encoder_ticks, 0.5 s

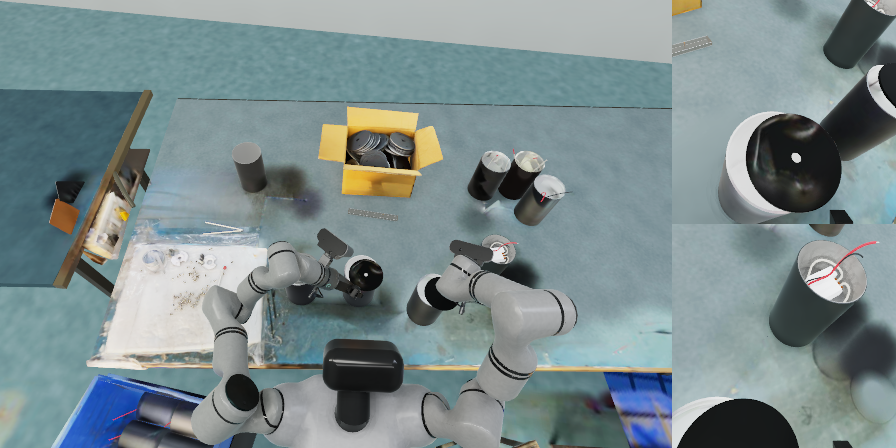R joints -39 -44 -51 -115 -55 -47 251, 301 -336 199, 19 -39 -90, -41 -86 29, 0. L joints -63 -99 87 104 110 104 -209, 323 -20 199, 15 -54 -83, -71 -65 29, 0. Camera -82 45 1189, 53 0 -85, 2 -100 2
1609,1546,1472,738,1422,1518,4900,0,1334,923,3035,3232,3295,3234,-325,0

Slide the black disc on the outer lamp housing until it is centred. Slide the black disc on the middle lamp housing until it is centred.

1586,1503,1473,722,1403,1568,4946,0,1214,855,3091,3127,3371,3177,-368,0
